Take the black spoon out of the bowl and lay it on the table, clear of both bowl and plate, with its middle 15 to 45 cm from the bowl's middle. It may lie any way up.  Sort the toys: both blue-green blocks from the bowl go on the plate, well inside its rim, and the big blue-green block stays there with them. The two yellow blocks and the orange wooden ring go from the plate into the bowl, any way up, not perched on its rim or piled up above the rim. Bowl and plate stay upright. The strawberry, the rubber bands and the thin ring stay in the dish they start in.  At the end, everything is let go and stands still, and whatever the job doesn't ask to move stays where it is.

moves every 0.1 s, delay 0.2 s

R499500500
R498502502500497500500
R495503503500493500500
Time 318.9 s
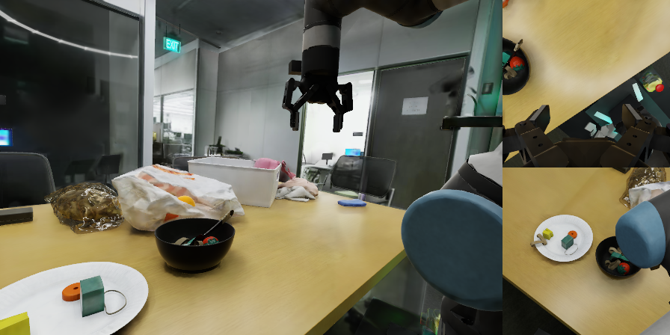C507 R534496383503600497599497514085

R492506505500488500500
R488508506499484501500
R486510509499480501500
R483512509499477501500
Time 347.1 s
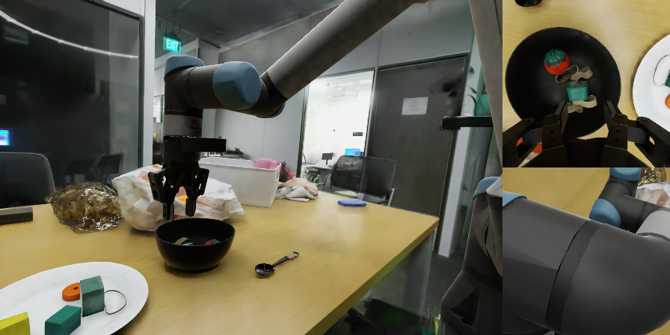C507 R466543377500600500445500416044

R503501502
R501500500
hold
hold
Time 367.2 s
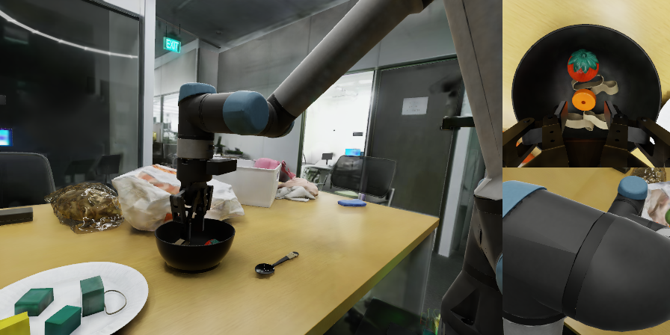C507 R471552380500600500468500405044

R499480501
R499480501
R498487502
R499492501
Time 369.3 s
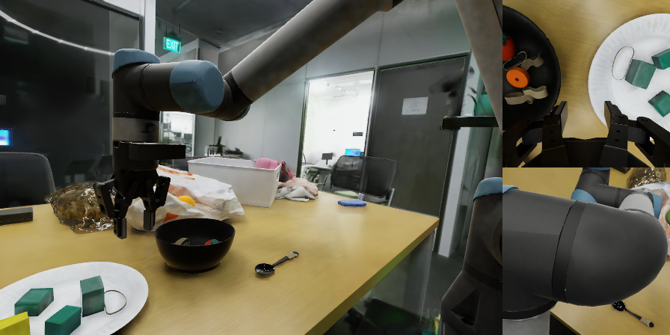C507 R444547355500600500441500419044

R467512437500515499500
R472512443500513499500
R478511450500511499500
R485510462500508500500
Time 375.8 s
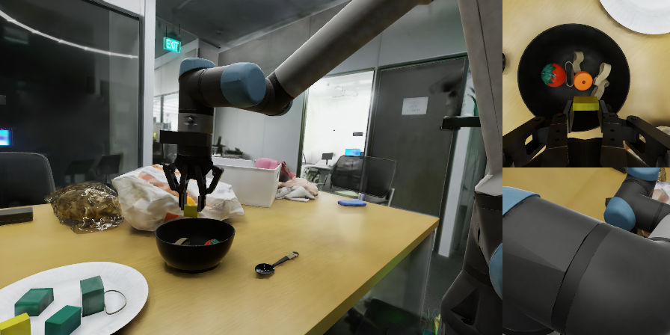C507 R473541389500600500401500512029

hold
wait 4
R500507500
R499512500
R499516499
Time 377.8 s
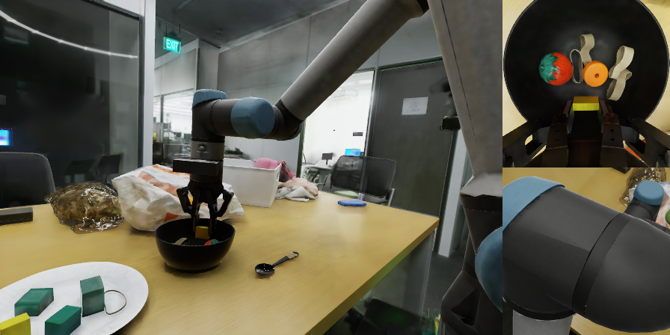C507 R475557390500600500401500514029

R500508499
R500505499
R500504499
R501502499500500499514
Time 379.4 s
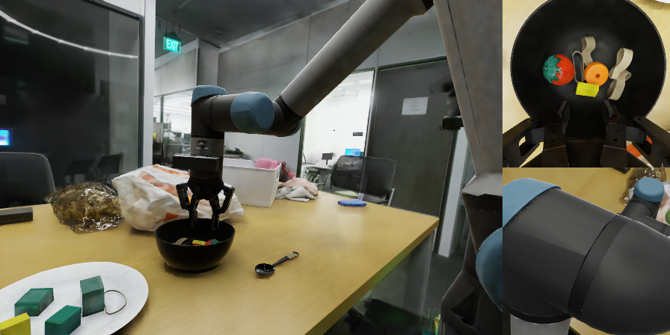C507 R475551390501600500401501514040

R499483501
R499483501
R499483501
R499488501
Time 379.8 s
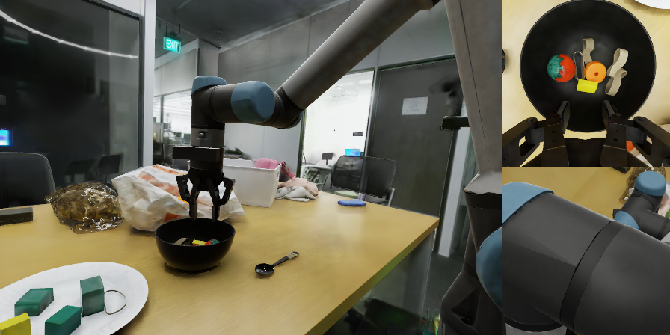C507 R475547390501600500401501514040

R499493501
R500497501
R500497501
R500497501
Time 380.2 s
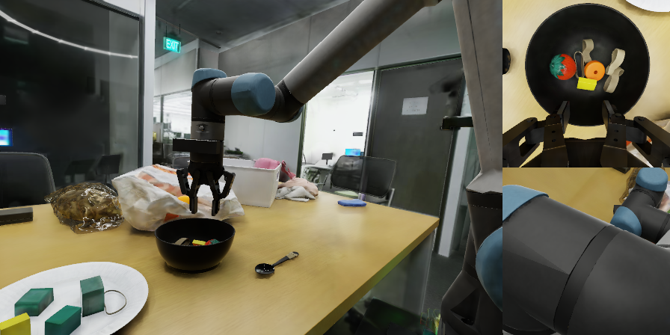C507 R475545390501600500401501514040

R500498500
R500499500
hold
hold
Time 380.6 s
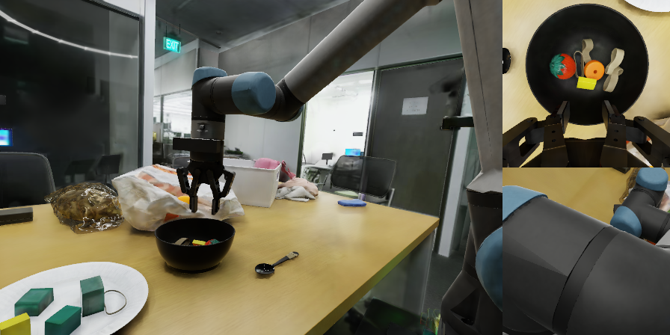C507 R475544390500600500401500514040

hold
R492501494500495500500
R470503475500483500500
R442507446500467500500
R421511415500453500500
R414516389499445500500
R420519372499442499500
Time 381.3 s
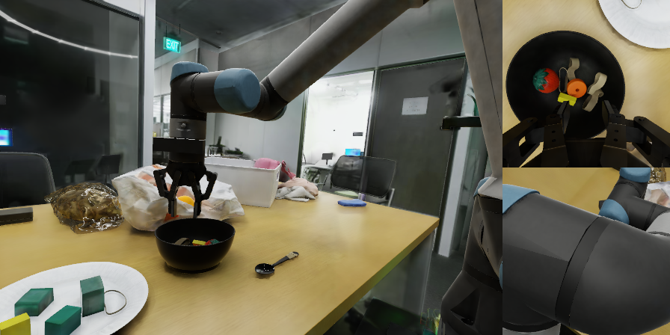C507 R458545374500600501402500481040

R434521369500446499500
R454520384500455499500
R474515421500471500500
R490509463500487499500
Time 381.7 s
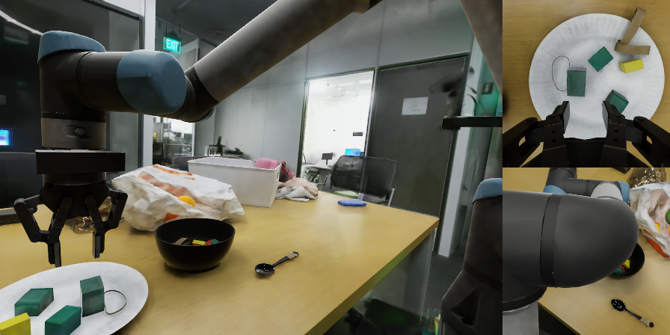C507 R431552325500600500439500420040

R498505491500497500500
R500503499
R501503499
R501502499
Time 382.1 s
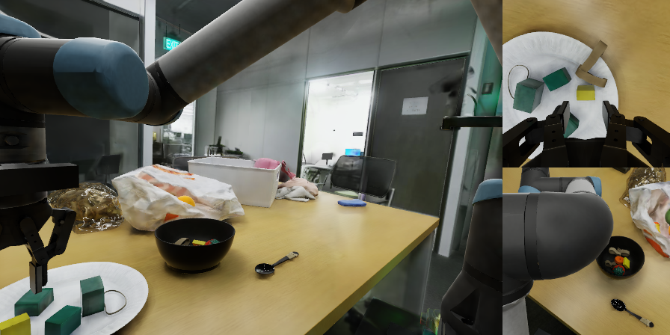C507 R430553320500600500445500416040

R500502499
R500502499
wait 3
R501505500
R501509500
R501513500
R501513500500501500500
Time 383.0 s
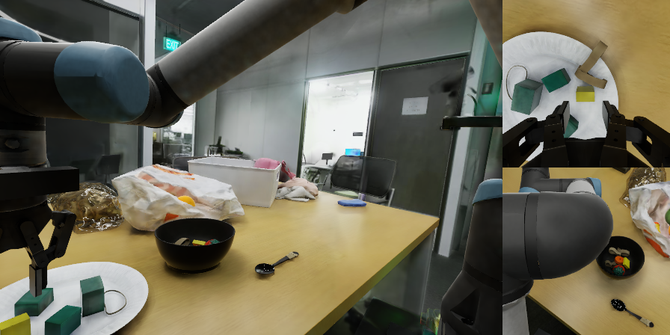C507 R430555319500600500445500416040

R501513500
R501513500
R501512500
R501511500
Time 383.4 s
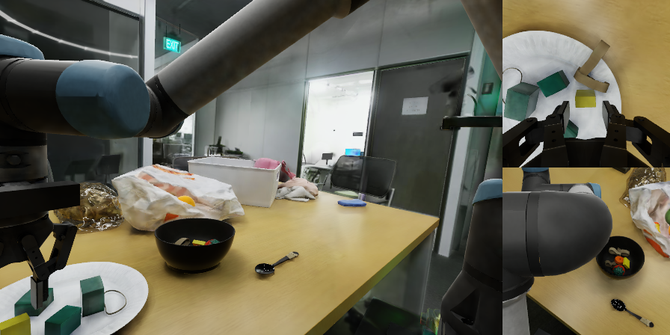C507 R430559319500600500445500417040

R501508500
R501507500
R501504500
R500503500
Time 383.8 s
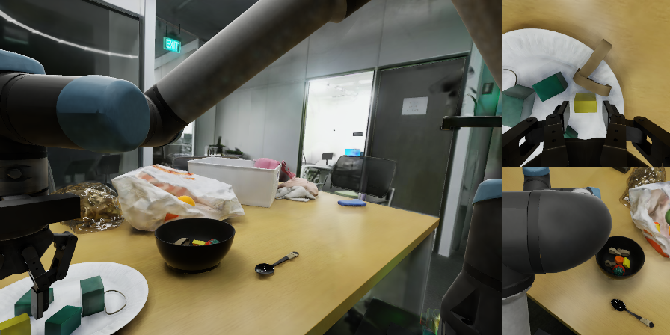C507 R430562319500600500445500417040

hold
hold
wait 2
R500500500500501500482
R500500500500501500482
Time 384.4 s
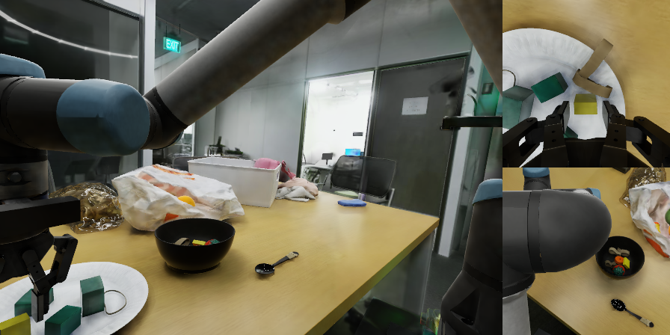C507 R430562319500600500445500417040

R500500500500501500483
hold
R500500500500500500476
R500499500500500500476
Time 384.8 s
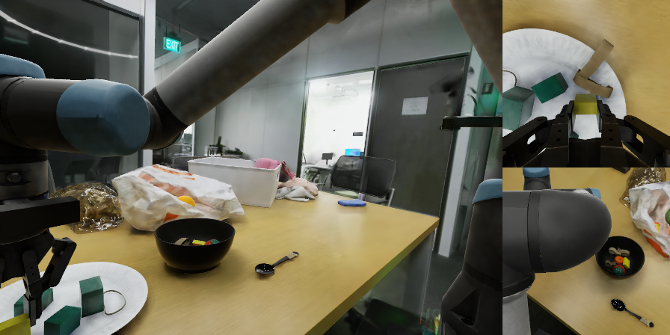C507 R430562319500600500444500417025

R500496500500500500476
R500493500
R500487500
R500483500
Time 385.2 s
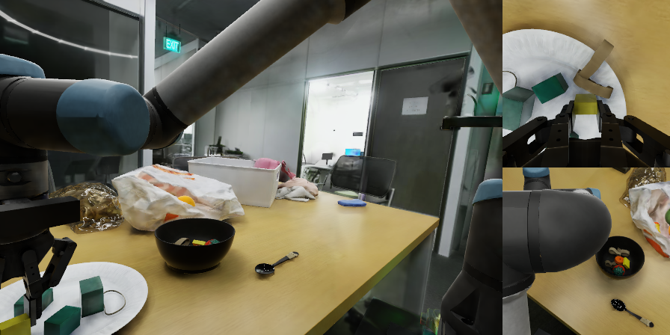C507 R431562319500600500444500417025

R499481500
R499481500
R498481500
R499480500
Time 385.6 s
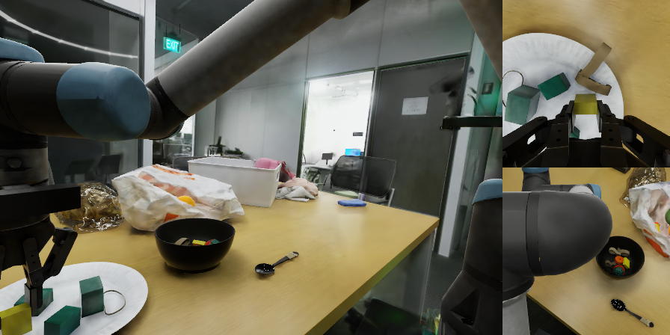C507 R431557319500600500444500417025

R498480500
R499479500
R498485500
R499491500
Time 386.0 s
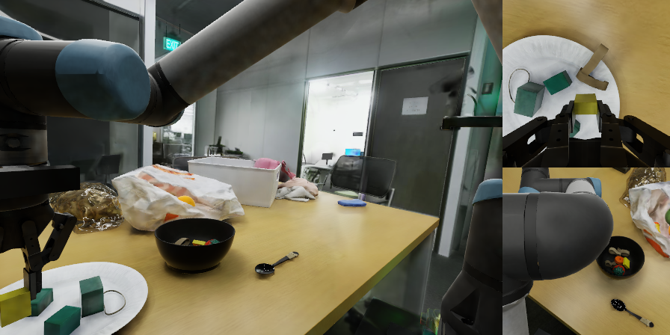C507 R431552319500600500444500417025

R499496500
R499496500
R499496500
R499496500
R500497500
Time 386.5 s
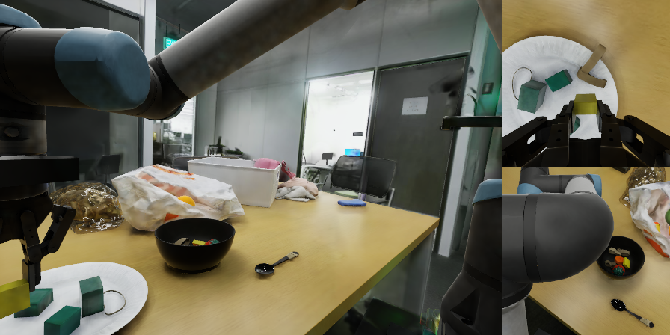C507 R431550319500600500444500417025

hold
hold
hold
hold
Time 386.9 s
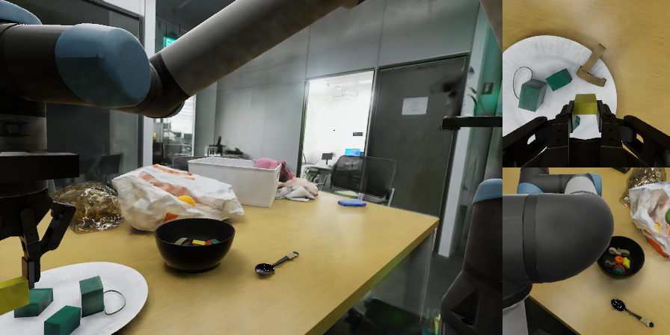C507 R430550319500600500444500417025

R501499504500502500490
R505498513500508500490
R510496527500516499490
R516494540500525499490
R522492550500531500490
R528491557500537500490
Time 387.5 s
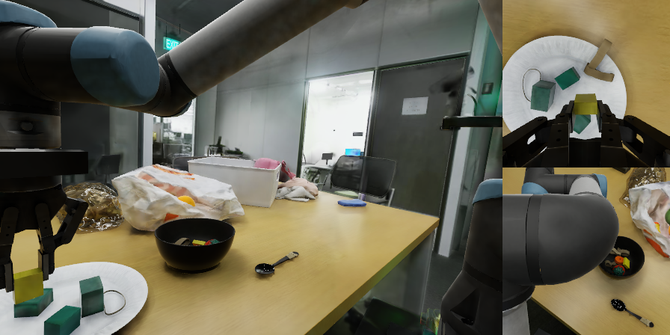C507 R434548329500600500427500432025

R533491561500541500490
R537491561500543500490
R540492559500544500490
R541493555500542500490
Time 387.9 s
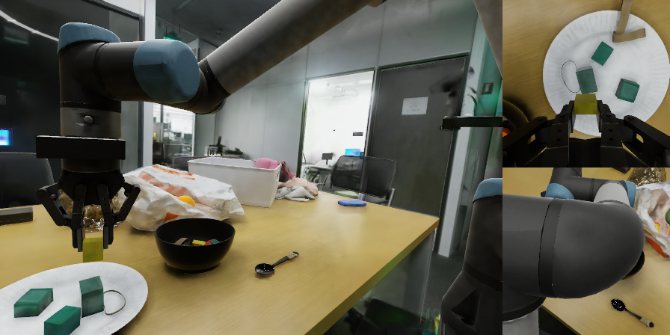C507 R444545348500600500405500469025

R540494549500540500490
R538495541500536500490
R533496533500531500490
R526498525500523500490
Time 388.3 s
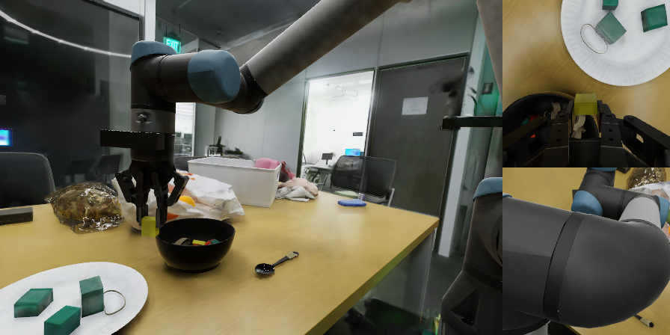C507 R460542367500600500403500524025

R516500516500514500490
R507501507500506500490
R502501502
hold
